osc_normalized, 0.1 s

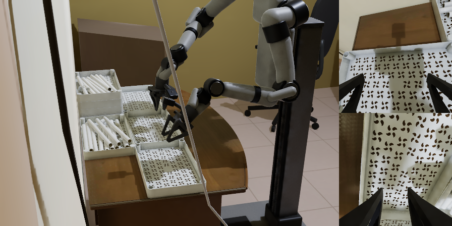R 510 -43 103, 8 2 -100, 96 27 9, 34. L 551 279 128, 75 13 -65, -1 -98 -20, 89. Base. Camera 862 1686 834, -20 -90 -39, -98 22 0

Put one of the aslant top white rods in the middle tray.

[0.000, 0.000, 0.000, 0.000, 0.000, 0.000, 0.22, 0.000, 0.000, 0.000, 0.000, 0.000, 0.000, -0.98, 0.030, 0.005, 0.000]
